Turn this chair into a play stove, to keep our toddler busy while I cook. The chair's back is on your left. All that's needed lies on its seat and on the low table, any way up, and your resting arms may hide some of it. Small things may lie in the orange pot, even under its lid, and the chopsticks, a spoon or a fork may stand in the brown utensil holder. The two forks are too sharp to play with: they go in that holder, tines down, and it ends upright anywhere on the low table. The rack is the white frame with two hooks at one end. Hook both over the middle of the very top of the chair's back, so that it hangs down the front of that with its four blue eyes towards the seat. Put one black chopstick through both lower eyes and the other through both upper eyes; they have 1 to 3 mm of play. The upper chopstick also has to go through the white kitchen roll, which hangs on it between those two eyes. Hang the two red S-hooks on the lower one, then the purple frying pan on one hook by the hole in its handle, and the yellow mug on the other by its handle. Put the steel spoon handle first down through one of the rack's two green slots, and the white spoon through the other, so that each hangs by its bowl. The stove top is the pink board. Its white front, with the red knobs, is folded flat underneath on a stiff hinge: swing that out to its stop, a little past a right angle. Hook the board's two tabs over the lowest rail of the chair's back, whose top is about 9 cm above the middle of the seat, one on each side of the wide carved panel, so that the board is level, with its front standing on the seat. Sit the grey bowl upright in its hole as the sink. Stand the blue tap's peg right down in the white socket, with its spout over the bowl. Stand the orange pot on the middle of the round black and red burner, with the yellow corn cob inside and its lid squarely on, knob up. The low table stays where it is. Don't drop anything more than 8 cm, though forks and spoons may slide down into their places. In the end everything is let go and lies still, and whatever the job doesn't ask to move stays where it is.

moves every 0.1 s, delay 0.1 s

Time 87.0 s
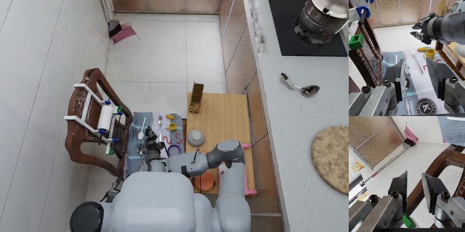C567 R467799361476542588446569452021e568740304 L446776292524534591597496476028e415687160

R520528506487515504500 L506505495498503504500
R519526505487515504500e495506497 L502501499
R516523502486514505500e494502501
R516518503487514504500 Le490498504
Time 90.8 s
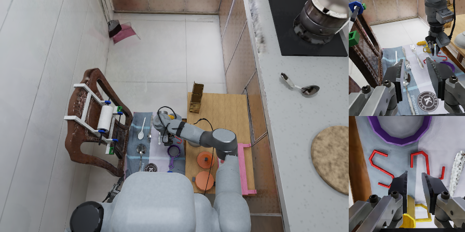C567 R498845358511599507401511499021e559731312 L447777291525538589596500473028e407686163

R502515501
R503516500
R504514499
R503509500
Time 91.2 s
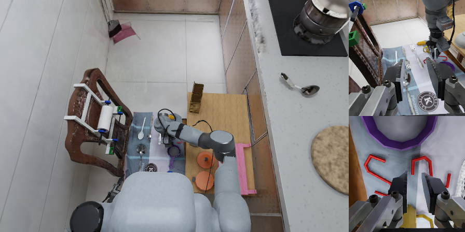C567 R499851358511599507401511498021e558734311 L447777291525538589596500473028e407686163

R502508500
R501507500
R501508500
R502508500
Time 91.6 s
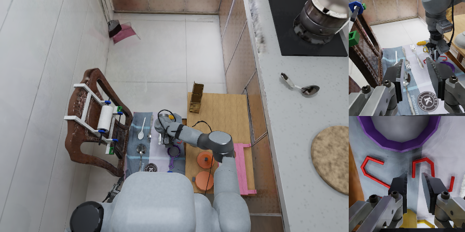C567 R499853358511599507401511498021e556735311 L447777291525538589596500473028e407686163

R501507499
R502506499
R501504499500500500480
R501503499500500500480
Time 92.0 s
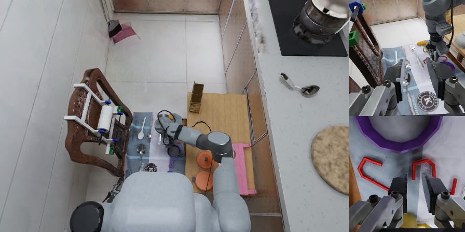C567 R499855359511599507401511498017e555735310 L447777291525538589596500473028e407686163

R502502498500500500488
R502501500
R501501499
R502501499
R502501499
R502501499
R502501499
R502501499
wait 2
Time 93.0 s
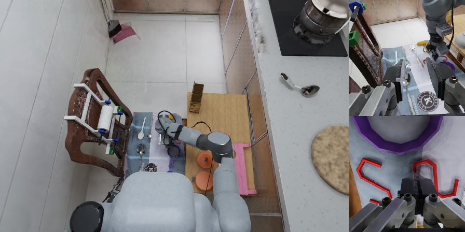C567 R499856358510599507401511498004e556735310 L447777291525538589596500473028e407686163

hold
R501490500
R501479500
R492464503504500503497
R484455505507501507497
R477459502510501511497
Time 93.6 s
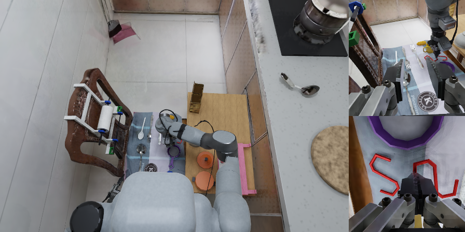C567 R500847358509599510400509500004e562733311 L447777291525538589596500473028e407686163

R472465502513502513497
R470470499513501514497
R470470499513501514497
R472470499513502514497e523508485
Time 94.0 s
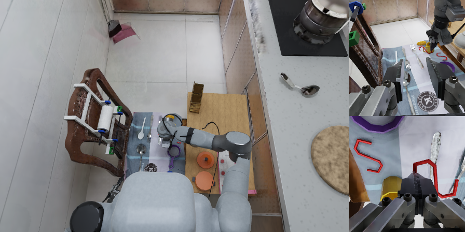C567 R492834360494596528400492504004e574730308 L447777291525538589596500473028e407686163

R471469499513502514497e520511484
R471470498513502514497
R472470499513502514497
R473470498513502514497
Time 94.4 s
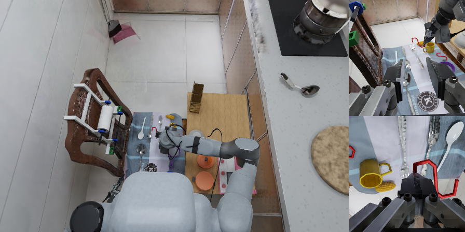C567 R482823361478586546404473505004e582733303 L447777291525538589596500473028e407686163

R474470499513503514497
R473471498513503513497
R474471499513502513497
R474472498512502513497
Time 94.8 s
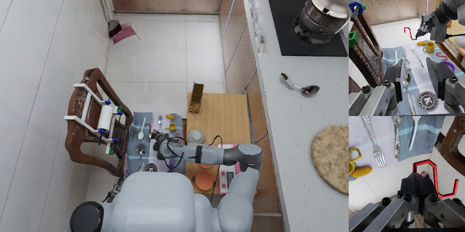C567 R472811362465570563411454502004e585737298 L447777291525538589596500473028e407686163

R477473499512502513497
R475473498513502513497e495522483
R475473498513503513497e492527479
R474473498512503514497
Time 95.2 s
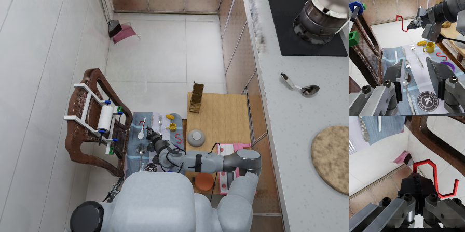C567 R464800363457549576421439495004e585743293 L447777291525538589596500473028e407686163

R474472500512503514497
R477473502513503513497e483530474
R476474501513503513497e479534468
R479477501511504513497
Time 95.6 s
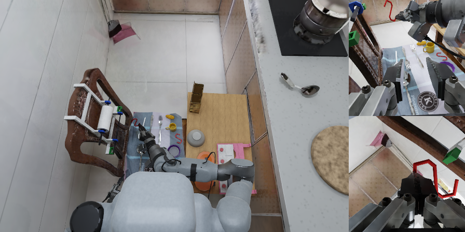C567 R454787362453524585434427484004e579754285 L447777291525538589596500473028e407686163

R478475503512504513497
R482478504511503511497e475524474
R486486503508502508497e477524469
R496496503503502504497
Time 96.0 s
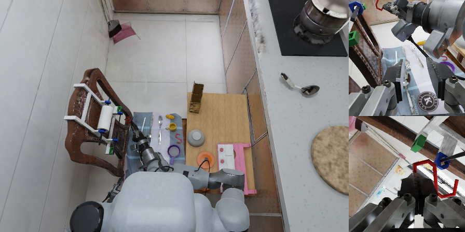C567 R446777362453502588446420473004e571763276 L447777291525538589596500473028e407686163

R499498503
R500497503
R500497503
R500497503
R500498502
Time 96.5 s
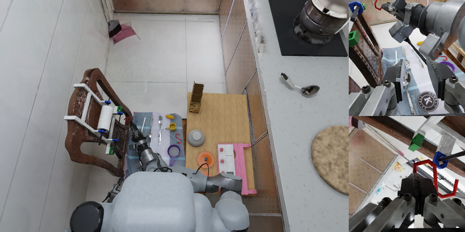C567 R445777363455500589447419473004e568766272 L447777291525538589596500473028e407686163

hold
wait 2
R494499501500502500497
R489498502501503499497
R485498501e476513483
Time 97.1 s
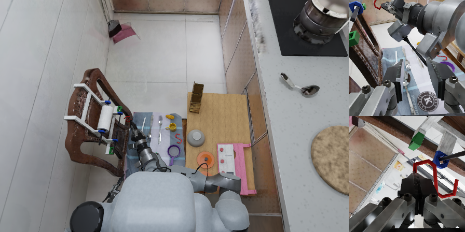C567 R444776363456499590447420473004e566766271 L447777291525538589596500473028e407686163

R486502500500501499497e477515476
R490507501
R490507501
R491508501e482508482
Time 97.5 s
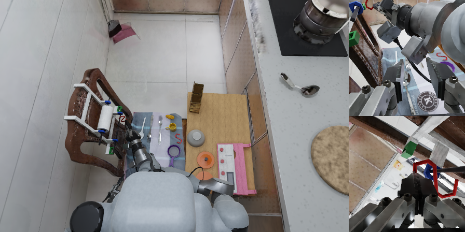C567 R439776364457499590446420474004e558770266 L447777291525538589596500473028e407686163

R492508500e482510477
R496511500
R499507501
R499504501e492504488
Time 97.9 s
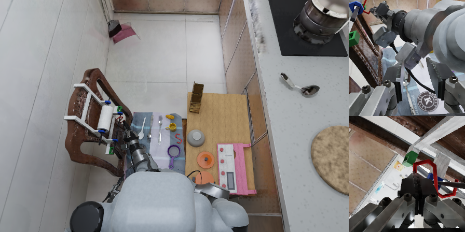C567 R436779364457499590446420474004e553773260 L447777291525538589596500473028e407686163

R498504500e490505485
R499508499
R499508500
R499505500
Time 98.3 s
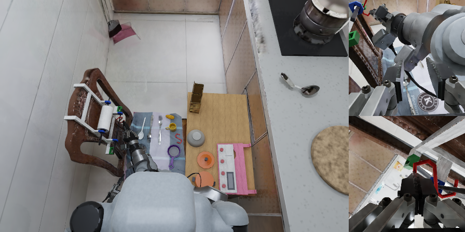C567 R435781364457499590446420473004e551774257 L447777291525538589596500473028e407686163

R500503500500501501514e495502492
R500501499500500501514e495502492
R500502499499500500511
hold
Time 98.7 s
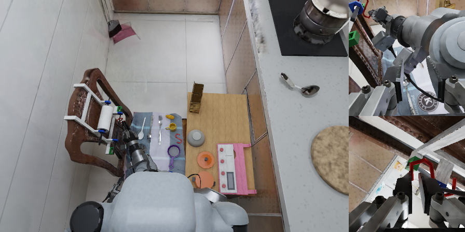C567 R435782364457499590446420474014e549774255 L447777291525538589596500473028e407686163

hold
hold
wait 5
R504500490
R509500480
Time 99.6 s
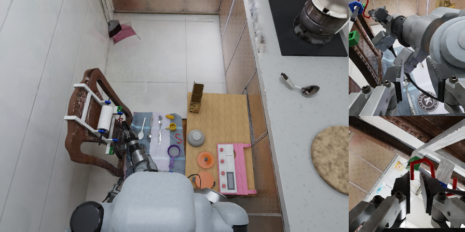C567 R435781364458499591446420474016e550774254 L447777291525538589596500473028e407686163

R515505472499500499500
R519507470498501498500e517503468
R514504479e510502474
R507502491e508500494 Le501499499
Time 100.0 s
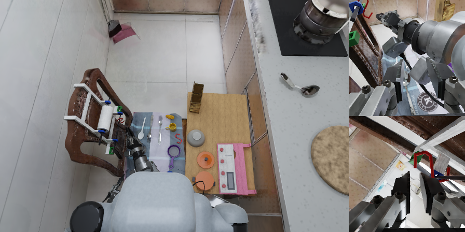C567 R441783354458501591444421475016e555775247 L447777291525538589596500473028e407686163

R516508499495502498500
R512508499496501497500e513497507 Le501499500
R518510497495502496500
R523515497492503495500
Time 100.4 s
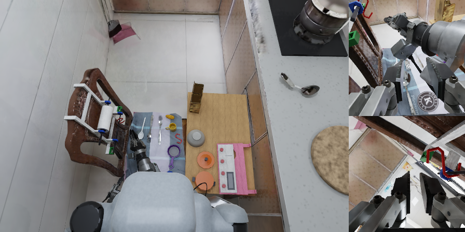C567 R446786353461507592441421481016e560775245 L447777291525538589596500473028e407686163

R530519497491504494500
R532518498491504494500
R531518498490504494500
R531518498490504494500e511498491
